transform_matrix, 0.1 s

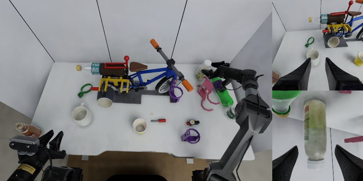R 571 -407 115, 67 51 -55, -60 80 0, 77. L 128 293 293, 87 -11 -48, -12 -99 0, 29. Camera 1 -6 850, 49 2 -87, 3 -100 -1
right matrix: -0.436 -0.604 0.667 0.571 -0.328 0.797 0.507 -0.407 -0.838 0.002 -0.546 0.115; gripper: 0.077
left matrix: 0.480 -0.120 0.869 0.128 -0.055 -0.993 -0.107 0.293 0.876 0.004 -0.483 0.293; gripper: 0.029

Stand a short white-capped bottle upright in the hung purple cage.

right matrix: -0.431 -0.606 0.669 0.581 -0.343 0.795 0.500 -0.402 -0.835 -0.014 -0.551 0.112
left matrix: 0.480 -0.119 0.869 0.128 -0.054 -0.993 -0.106 0.293 0.876 0.004 -0.483 0.293; gripper: 0.030
